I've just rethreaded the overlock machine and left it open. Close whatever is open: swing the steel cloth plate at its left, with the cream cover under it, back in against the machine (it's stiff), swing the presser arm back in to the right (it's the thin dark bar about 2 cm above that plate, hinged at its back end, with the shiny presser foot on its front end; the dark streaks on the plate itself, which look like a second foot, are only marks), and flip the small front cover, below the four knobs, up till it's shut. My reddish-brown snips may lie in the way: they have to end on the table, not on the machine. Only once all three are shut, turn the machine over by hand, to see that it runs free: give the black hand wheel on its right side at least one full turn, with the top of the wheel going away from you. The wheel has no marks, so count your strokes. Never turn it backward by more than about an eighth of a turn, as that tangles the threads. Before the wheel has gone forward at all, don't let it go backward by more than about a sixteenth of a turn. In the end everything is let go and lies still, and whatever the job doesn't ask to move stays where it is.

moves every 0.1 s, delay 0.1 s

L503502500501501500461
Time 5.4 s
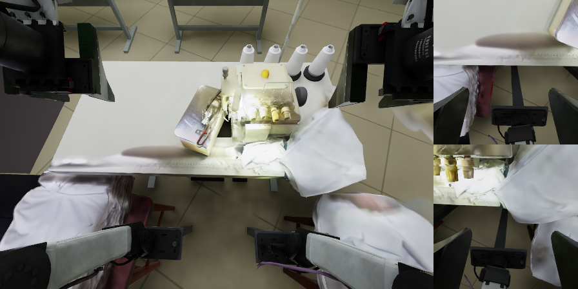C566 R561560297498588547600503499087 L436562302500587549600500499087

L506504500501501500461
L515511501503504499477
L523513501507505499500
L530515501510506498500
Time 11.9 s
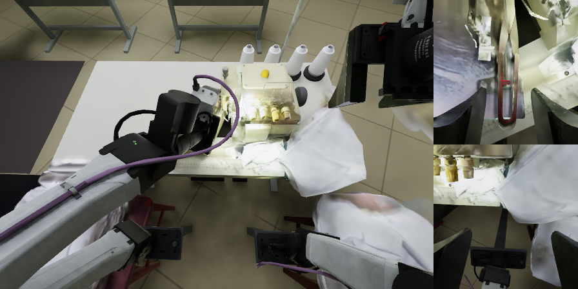C566 R561560297498588547600503499087 L488609306534565568590499457048

L500499500501499500460
L500499500501499500469
L500500499500500500484
L500500499500500500484
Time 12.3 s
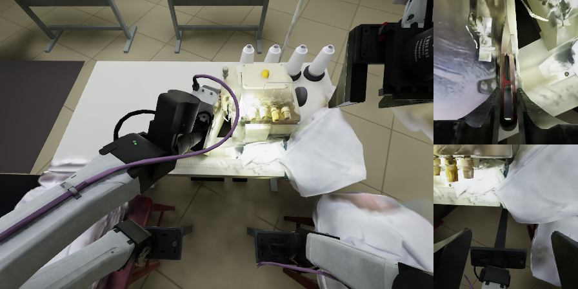C566 R561560297498588547600503499087 L488609306534565568590499457017

L500500499500500500484
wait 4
R501501501500501501500 L499497497501500499490
R502502502501502503500 L499495495502500499490
R505506504502505507500 L497488488505500498490
R506510507504508511500 L496481483507500497490
R506513511506511516500 L491471478510499495490
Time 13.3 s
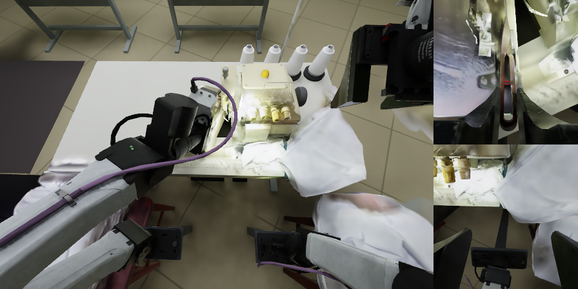C566 R563561297498588547600505495087 L488608304535563570590499456017

R505512514509513519500 L485467476510498495490
R501503512510509514500 L485479481505497497490
R499500513512509514500 L477487483502497500490
R499499514513510515500 L469494483499496501490
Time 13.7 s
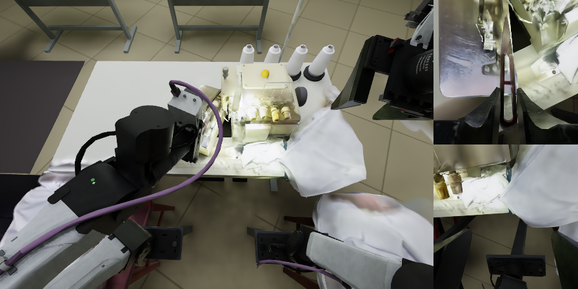C566 R567568300492587549596520481087 L485596298540549578590498456017

R500499511512509514500 L469496484498497502490
R501500511511509514500 L465497488497497502490
R500499513512509514500 L464503490495498503490
R501499512512509515500 L461505491494498503490
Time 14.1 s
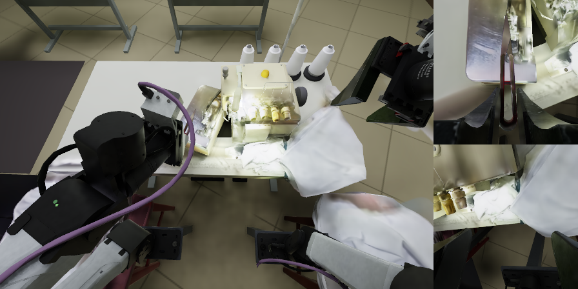C566 R570572302488583554591532472087 L474593297533547582593498464017

R501498512512510515500 L462506492494498502490
R501498513512510514500 L465508494494498501490
R501498513512510514500 L466510496493497501490
R499494511511506511500 L481507495495501501490
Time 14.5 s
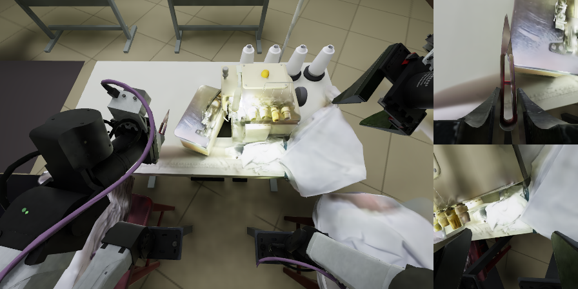C566 R573577305484578561580546462087 L456595297520551584598499478017

R500493511511507511500 L483511497495502500490
R501494512511507512500 L479515499495502500490
R502498511511509513500 L471519501495499500490
R503499511511510514500 L474527503495501500490
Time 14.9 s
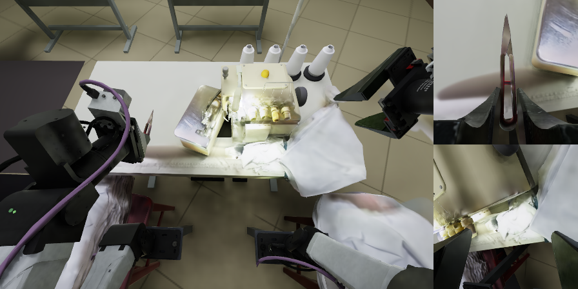C566 R575579307482573566570556457087 L446598298513554583599499486017

R503499512512510515500 L480529506496504499490
R503496513512510514500 L482526510499505499490
R504495514513510514500 L486526513501506500490
R504494514513511514500 L490527515503507501490
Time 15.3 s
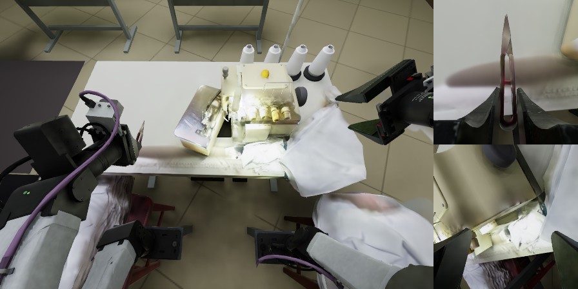C566 R578584309481568571556567451087 L437611298510562578599497489017

R504494513513510513500 L494525514503507501490
R506495514513511515500 L496525515504506501490
R508495516514513516500 L498527516503505501490
R510497517515515518500 L501526514503505501490
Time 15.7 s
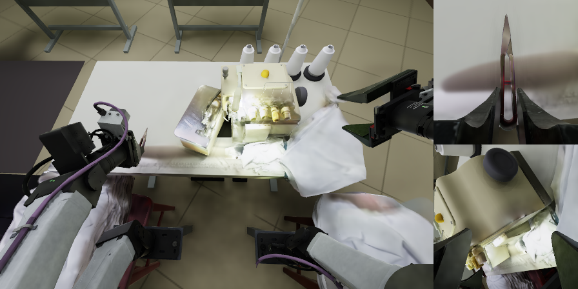C566 R581589312482561577538577448087 L435623300512565575599497487017

R511499517515515519500 L502523514502504501490
R511498520515515519500 L502513513504504501490
R511498523515514518500 L501508512504503502490
R506504531514512515500 L500503509504502502490
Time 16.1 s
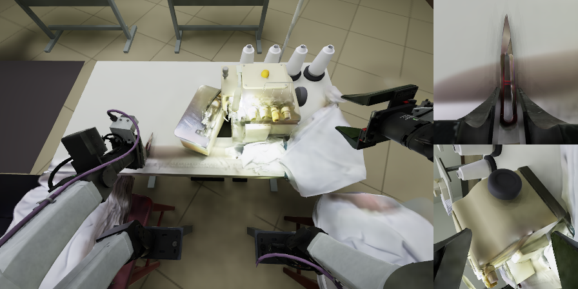C566 R584593315487551585513586450087 L435632301513566574599496486017

R502511537512509513500 L501501507503502501490
R500506530509506508500 L501500505
R496505533508503503500 L501500503
R496506535507503500500 L501501502
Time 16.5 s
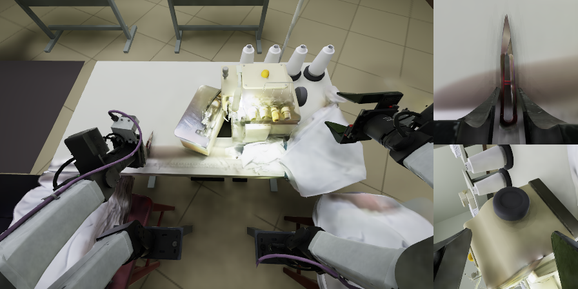C566 R584599323488545588498589454087 L435632303513564576599498485017

R493512536506502499500 L502502501
R495512528504502500500 L502502501
R498507524504503499500 L502501500
R499504521505503498500
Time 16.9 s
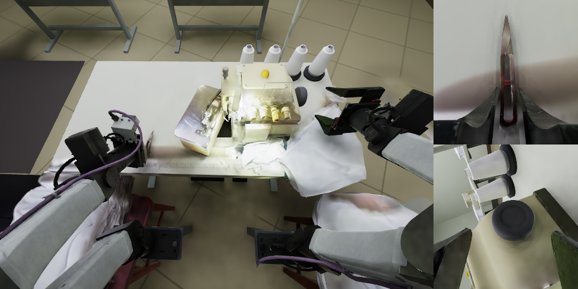C566 R582605331487544589497589455087 L435632303513564576599497485017

R497504521504502498500
R497503519504501498500
R499501516504501498500
R500498515504501498500
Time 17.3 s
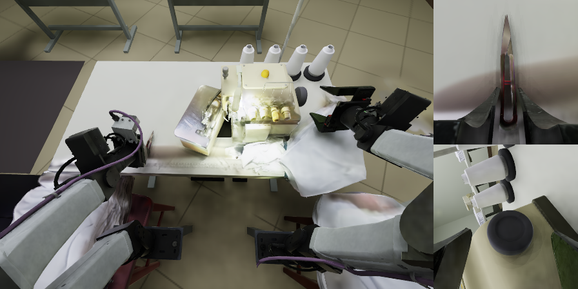C566 R580608335489544589496589455087 L435632303513564576599498485017

R501495513504501498500
R500494513504500498500
R500494514505500498500
R500495516505500498500
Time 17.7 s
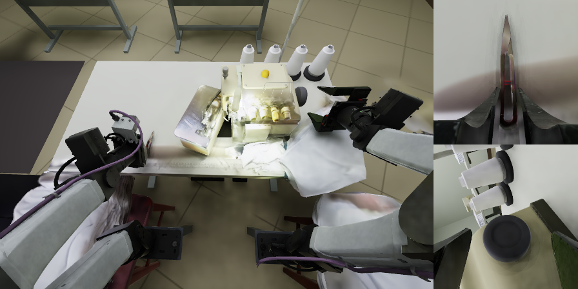C566 R580610337489544589496589455087 L435632303513564576599498485017

R500494516505500497500
R501492514505500497500
R502489512505500497500
R502489510505500498500
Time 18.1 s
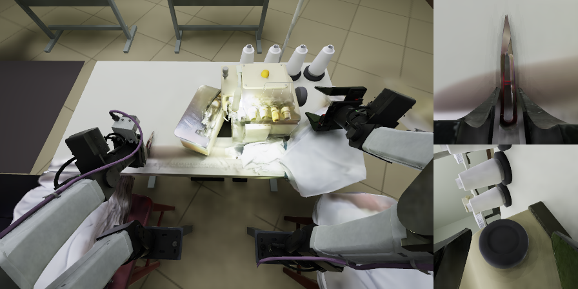C566 R579612338489544589496589455087 L435632303513564576599498485017

R502489510505500498500
R501490509504500498500
R501491508504500498500
R501494505
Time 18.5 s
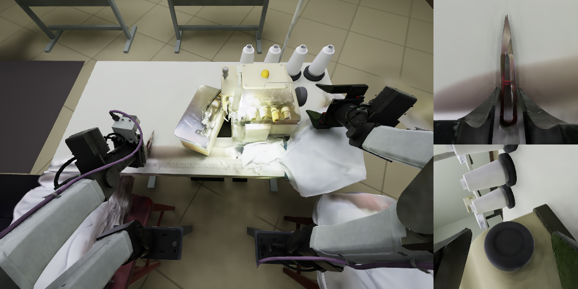C566 R579610340490542590498591458087 L435632303514564576599498484017

R501498502
hold
hold
hold
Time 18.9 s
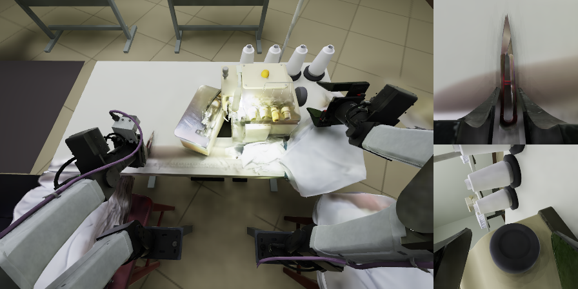C566 R580609341490541591498591459087 L435632303514564576599498484017

L500500500500500500518
L500499500500500500518
L500496501500500500515
L500492502
